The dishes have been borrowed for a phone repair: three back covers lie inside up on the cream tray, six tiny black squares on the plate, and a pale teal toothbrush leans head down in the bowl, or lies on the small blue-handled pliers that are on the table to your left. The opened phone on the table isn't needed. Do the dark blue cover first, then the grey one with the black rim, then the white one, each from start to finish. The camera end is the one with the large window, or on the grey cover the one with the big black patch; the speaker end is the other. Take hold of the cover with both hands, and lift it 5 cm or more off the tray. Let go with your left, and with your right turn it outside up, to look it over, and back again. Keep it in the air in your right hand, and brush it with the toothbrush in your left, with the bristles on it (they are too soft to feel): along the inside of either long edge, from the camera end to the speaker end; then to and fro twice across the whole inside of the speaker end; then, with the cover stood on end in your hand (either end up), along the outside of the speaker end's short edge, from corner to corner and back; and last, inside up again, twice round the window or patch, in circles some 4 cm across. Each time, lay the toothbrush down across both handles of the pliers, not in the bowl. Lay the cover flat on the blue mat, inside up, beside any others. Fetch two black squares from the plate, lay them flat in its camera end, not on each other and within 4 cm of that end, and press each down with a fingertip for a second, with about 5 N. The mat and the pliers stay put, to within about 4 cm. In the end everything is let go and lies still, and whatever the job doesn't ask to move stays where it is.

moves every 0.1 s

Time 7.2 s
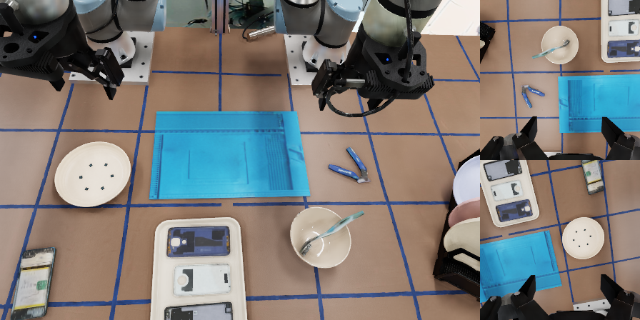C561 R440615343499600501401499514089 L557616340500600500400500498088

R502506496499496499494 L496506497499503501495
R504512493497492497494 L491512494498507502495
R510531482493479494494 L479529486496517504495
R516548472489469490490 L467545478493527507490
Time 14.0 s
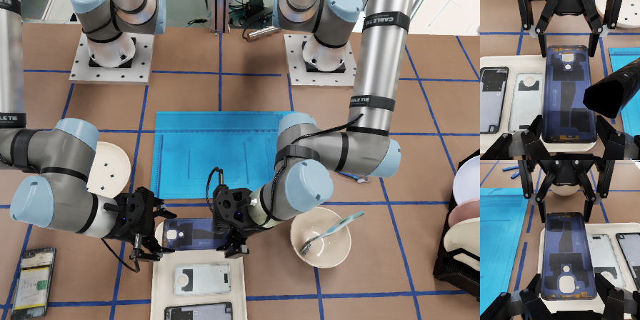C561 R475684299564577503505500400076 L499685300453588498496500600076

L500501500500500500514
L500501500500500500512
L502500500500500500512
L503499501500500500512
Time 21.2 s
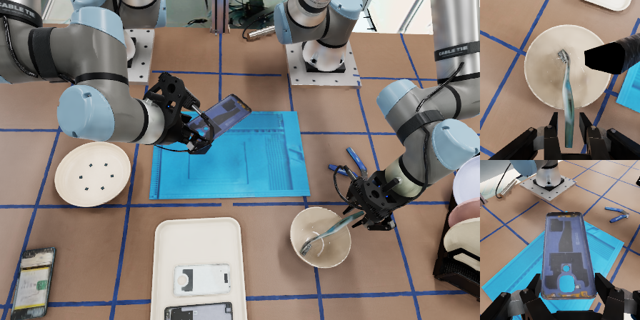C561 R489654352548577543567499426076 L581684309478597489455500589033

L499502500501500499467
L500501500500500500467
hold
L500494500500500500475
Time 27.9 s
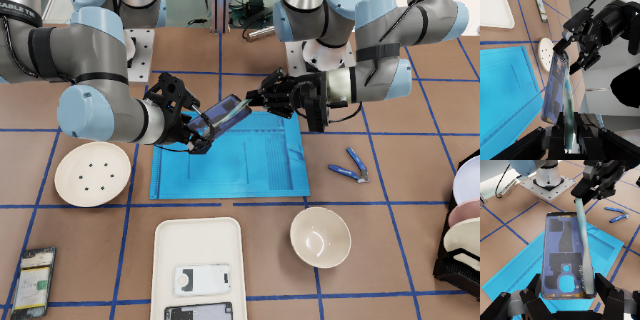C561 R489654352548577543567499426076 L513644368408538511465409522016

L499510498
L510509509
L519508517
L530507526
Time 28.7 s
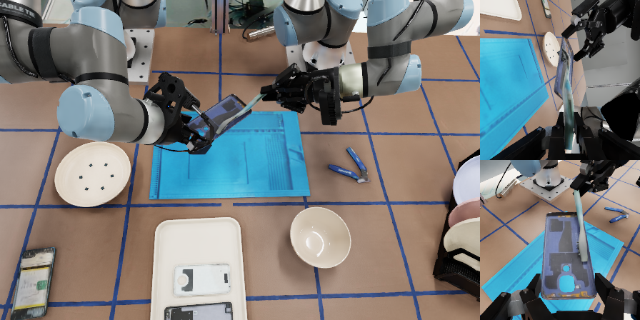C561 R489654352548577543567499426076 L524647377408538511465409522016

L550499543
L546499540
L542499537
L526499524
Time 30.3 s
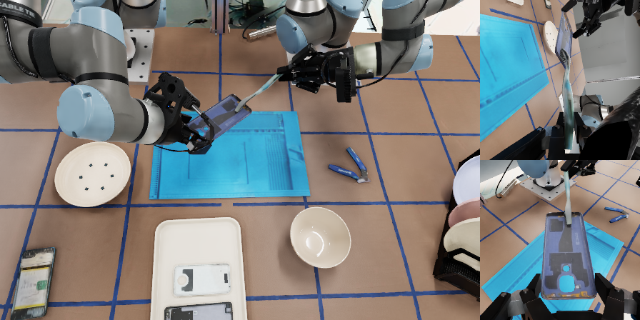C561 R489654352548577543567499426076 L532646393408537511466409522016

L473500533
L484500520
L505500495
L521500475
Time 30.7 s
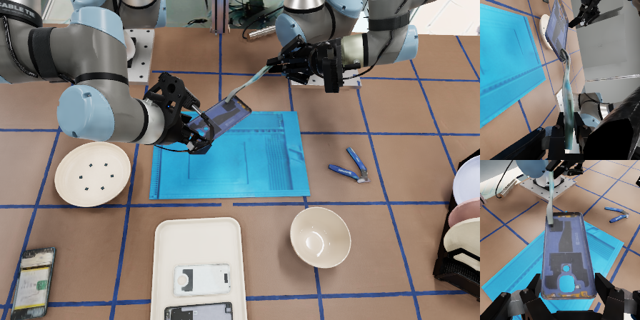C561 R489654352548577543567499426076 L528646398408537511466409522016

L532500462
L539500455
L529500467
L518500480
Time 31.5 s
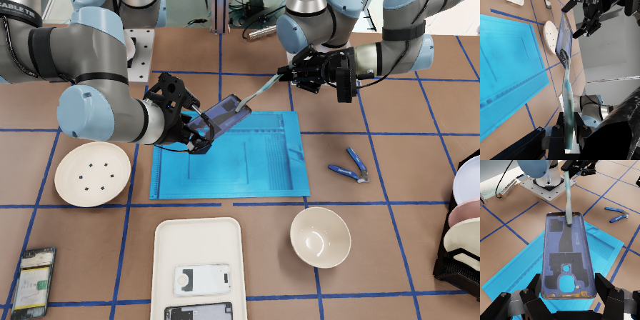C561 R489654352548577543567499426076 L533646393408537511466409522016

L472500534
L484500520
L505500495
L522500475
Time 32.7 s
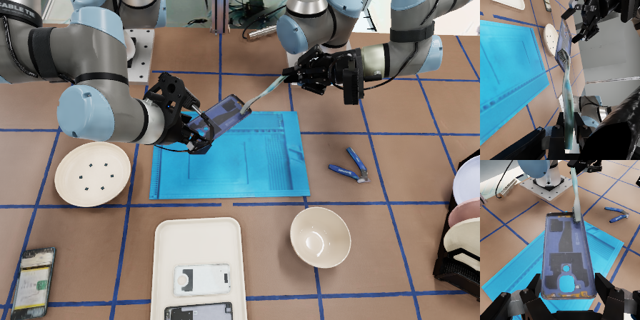C561 R489654352548577543567499426076 L536644389408537511466409522016

R500502505503497499490 L498486508
R499504510506495498490 L497488514498500501490
R498507524515489492490 L491482531497500502490
R497509536523484488490 L486475546496500503490
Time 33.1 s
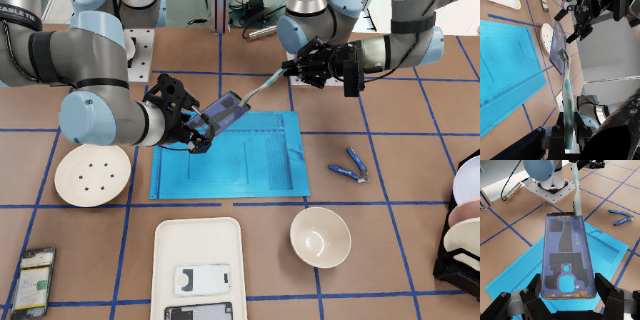C561 R488654354547573549570502429076 L535640392408537511466409523016

R496502547532480479490 L479457555496500504490
R496494554539478472490 L474441559496500504490
R497478550543481465490 L471423546496500504490
R498465544546485460490 L470410532496500504490
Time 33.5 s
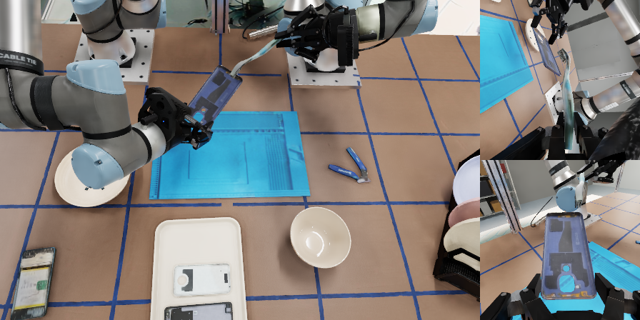C561 R487654367548545576583506444076 L529627405407534510469408526016

R500450526547493457490 L470401505496500504490
R501440511547500455490 L471396483496500504490
R503433487546509456490 L473399452496499504490
R504430468546516457490 L474403428496499504490
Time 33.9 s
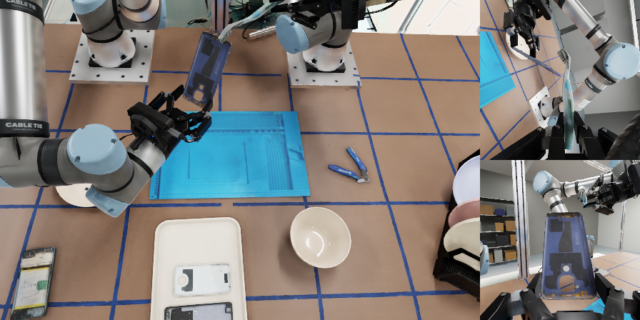C561 R487641372551494586586498448076 L523604402406532508472408529016

R505435449543522462490 L477419410496499504490
R505442436540525467490 L479434399496500504490
R504457439532522476490 L484458410496500504490
R503470446524519483490 L488476424496500504490
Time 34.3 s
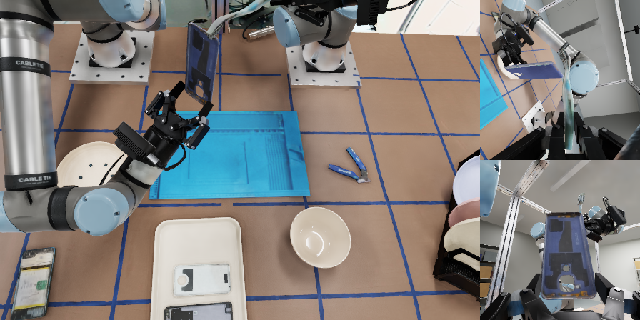C561 R488626360557452566574496433076 L519587380405529507475409531016

R502483462516513490490 L492489448496500504490
R501491476509508494490 L495496468497500503490
R501496487505504497490 L497498483
R500499493502502499490 L499499492
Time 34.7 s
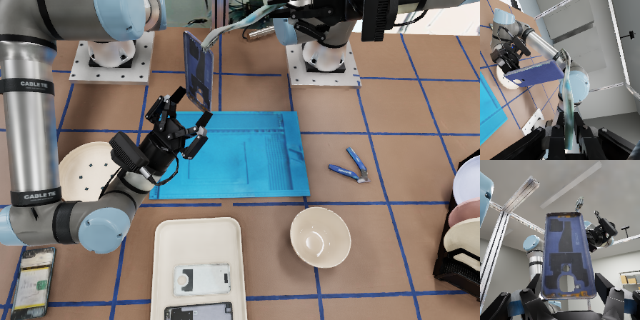C561 R489623353559442556568499427076 L518585370404526506477409534016

R500500496 L500499496
R500501498
hold
hold
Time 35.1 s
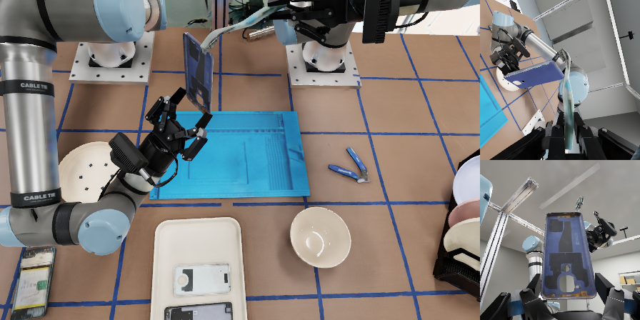C561 R489623352560442555568499426076 L518585369404526506477409534016

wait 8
L500509499
L501517497
L500521499
L498522501
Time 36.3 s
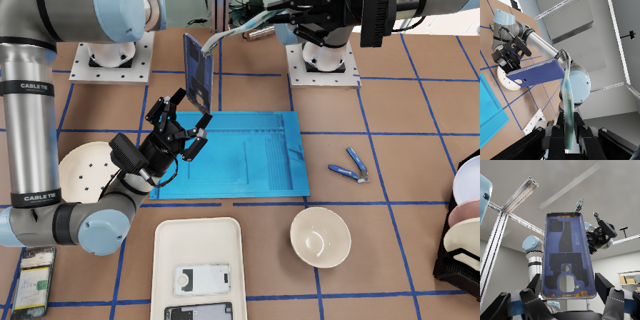C561 R489623352560442555568499426076 L518588369404526506477409534016

L486514515
L475505528500501500490
L466500540
L460499547
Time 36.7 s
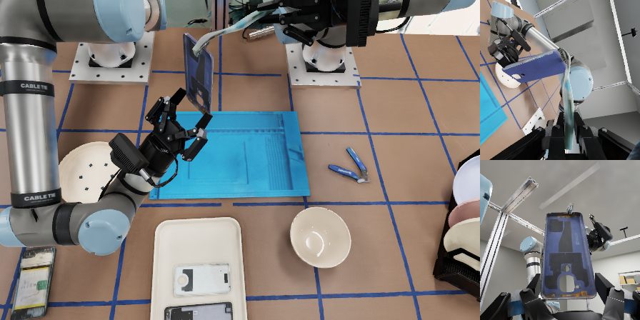C561 R489623352560442555568499426076 L513590374404526507477409534016

L464499542
L470500536
L486500516
L500500499
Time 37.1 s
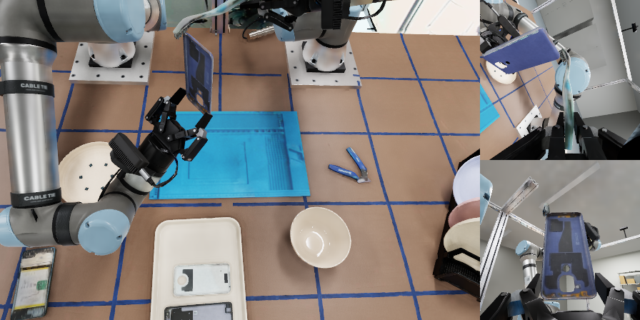C561 R489623352560442555568499426076 L505590382404526507478409534016

L517499479
L530499464
L538499455
L541500452
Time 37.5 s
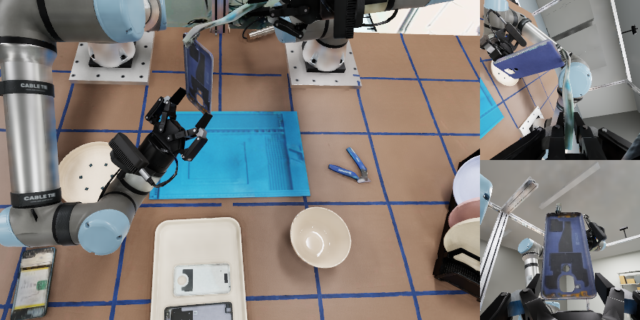C561 R489623352560442555568499426076 L511590376404526507478409534016

L533499460
L525498470
L513490485
L504482497
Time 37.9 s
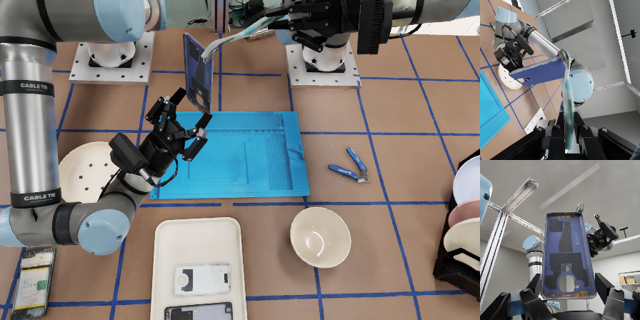C561 R489623352560442555568499426076 L518590369404526507478409534016

L500484501
L499489502
R500503507498498501490 L499490510500500499490
R500505513495496503490 L500491519501500498490
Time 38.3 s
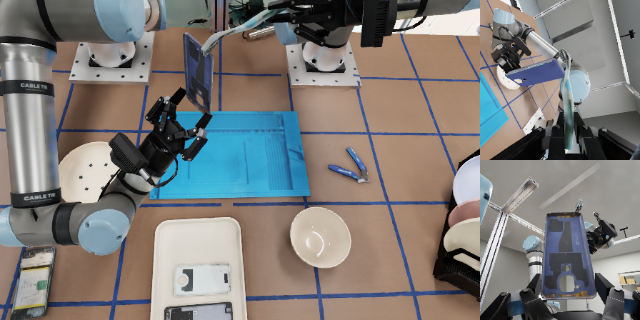C561 R489623352559442556568499427076 L518586369404526507477409534016

R499516531488489508490 L501499544502500497490
R498525546481484514490 L501508567503500496490
R497541555472479522490 L503529585503500496490
R496553559465477529490 L504546596504500496490
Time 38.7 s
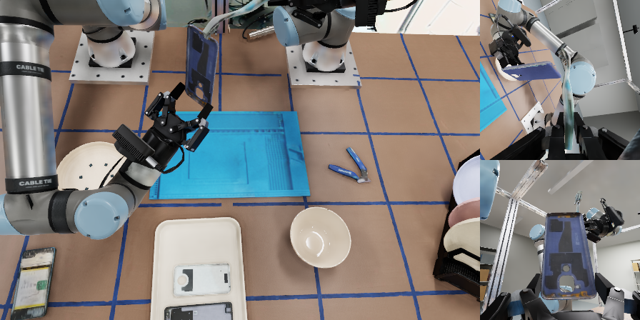C561 R488628362557457570576496435076 L518588383405529508475409532016

R496563547460480536490 L505566588503500496490
R496568534456484541490 L506581577503500496490
R498567512454492544490 L507591551503500495490
R499563494453498545490 L508597528503500495490
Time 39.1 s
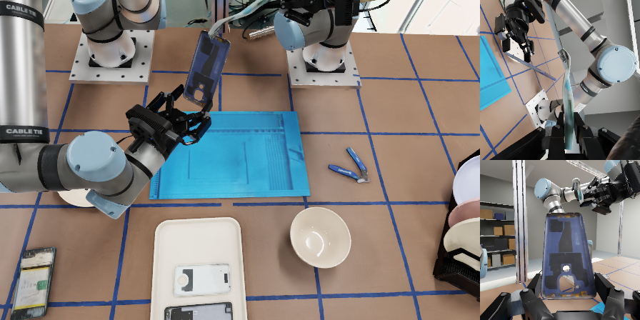C561 R486644372551502586586500449076 L519606402406532509472409529016

R501551473453507544490 L511596498504500495490
R502540457452514543490 L513592475504500495490
R504523447455520537490 L514578454504500496490
R505509441457524531490 L514565440504500496490
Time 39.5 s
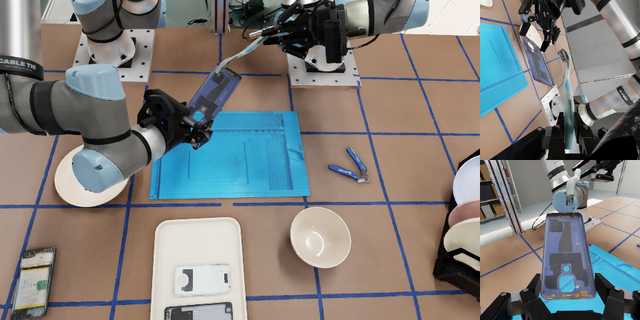C561 R487655364548552571581506441076 L522627398407535510468409526016

R505499448466522523490 L511548443503500496490
R504493458473519516490 L508534449503500496490
R503493472483513509490 L505521464502500497490
R502495483490508505490 L502512477
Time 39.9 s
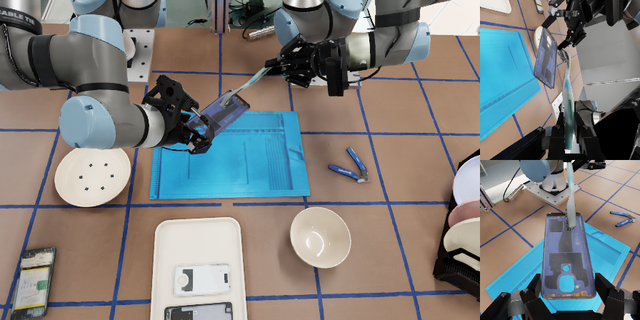C561 R488654353548574547569501428076 L525637386408538511465409523016

R501497491495504503490 L501506487
R501499496497502501490 L500503493
L500501496
L500500498
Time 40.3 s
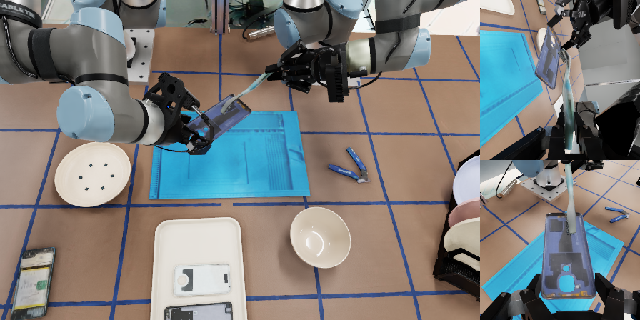C561 R488654352548577543567499426076 L525638384408538511465409522016

hold
hold
hold
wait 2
L481503495
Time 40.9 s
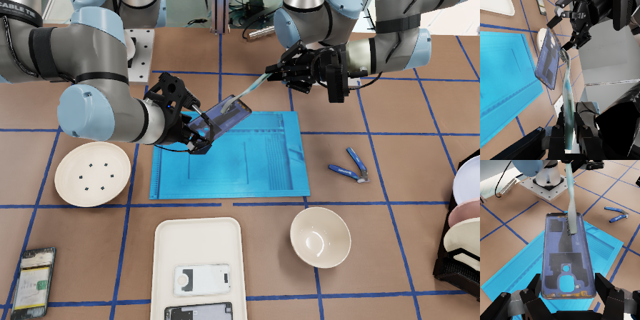C561 R489654352548577543567499426076 L525638384408538511465409523016

L463507489
L445510483
L433513481501500500490
L446516484
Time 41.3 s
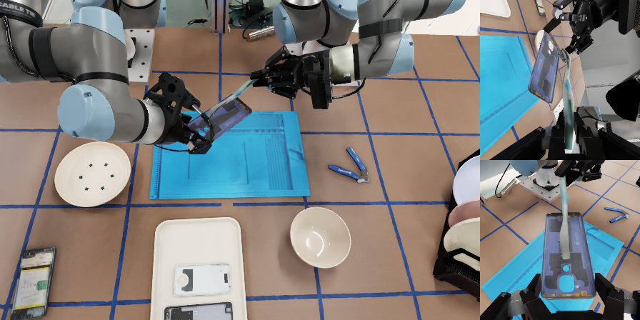C561 R489654352548577543567499426076 L514640380408539511464409523016

L462518488502500501490
L487521496
L507523503
L515519502
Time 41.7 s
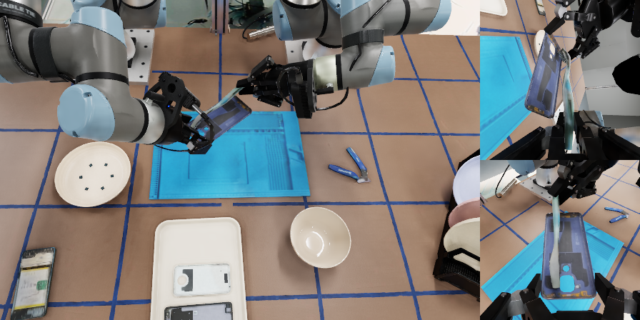C561 R489654352548577543567499426076 L509645377408538511465409522016

L518515498
L520507483
L522501468
L504494462
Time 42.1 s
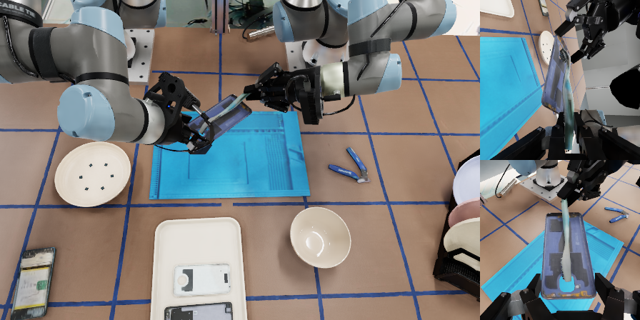C561 R489654352548577543567499426076 L513647375408538511465409522016

L485490461
L469494479
L457499496
L464500518
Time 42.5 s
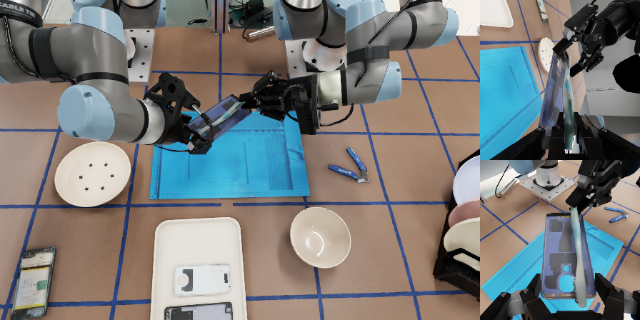C561 R489654352548577543567499426076 L508645368408538511465409522016

L475500536
L498501541
L518503541
L533508523
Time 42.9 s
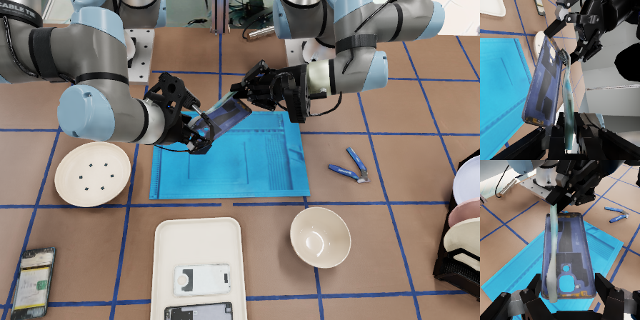C561 R489654352548577543567499426076 L506645376408538511465409522016

L543512506
L535506483
L525499467
L502493461
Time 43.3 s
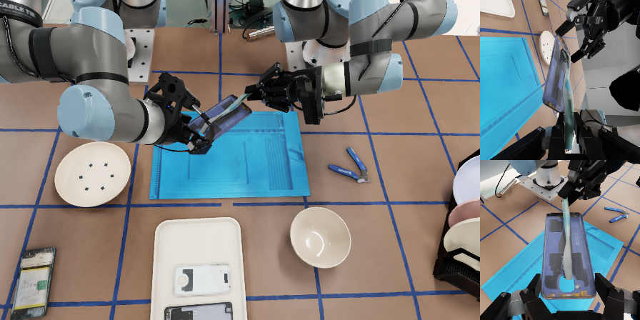C561 R489654352548577543567499426076 L514647375408538511465409522016

L483490461
L467495479
L457499496
L464500518
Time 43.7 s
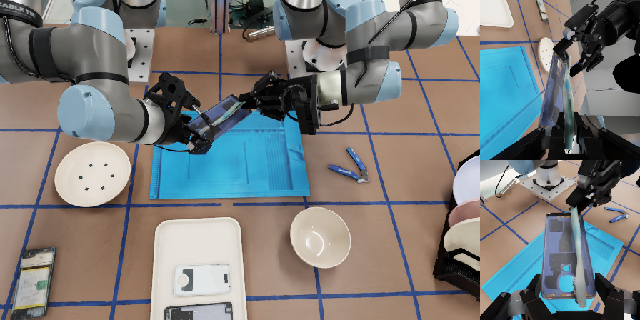C561 R489654352548577543567499426076 L508645368408538511465409522016

L474499536
L498501541
L518503540
L533508523
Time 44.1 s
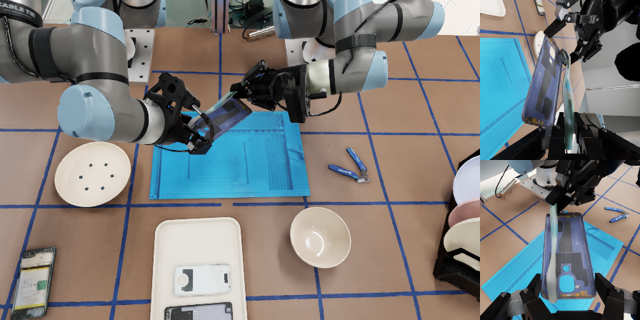C561 R489654352548577543567499426076 L506645376408538511465409522016

L543512506
L535506484
L525499467
L503494461
